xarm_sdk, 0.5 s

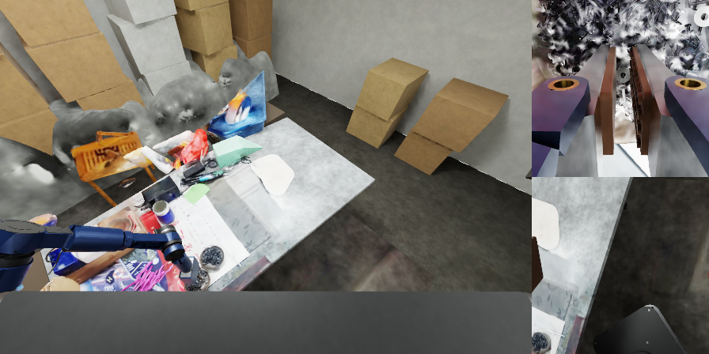R 249 -508 739, 57 -1 -82, -51 -79 -34, 75. L 263 292 33, -1 0 -100, 100 5 -1, 7. Base. Camera 23 1 1049, 63 0 -78, 0 -100 0
right.set_servo_cartesian([249.4, -508.2, 738.7, -157.3, -26.7, -43.8])
right.set_gripper_position(848)
left.set_servo_cartesian([262.7, 292.3, 33.3, -179.2, -0.1, 93.1])
left.set_gripper_position(76)
base.move(0.0, 0.0, 0.0)

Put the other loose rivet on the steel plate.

right.set_servo_cartesian([249.2, -508.4, 738.5, -157.3, -26.6, -43.9])
left.set_servo_cartesian([219.7, 294.1, 74.6, -179.6, -0.1, 94.4])
left.set_gripper_position(53)
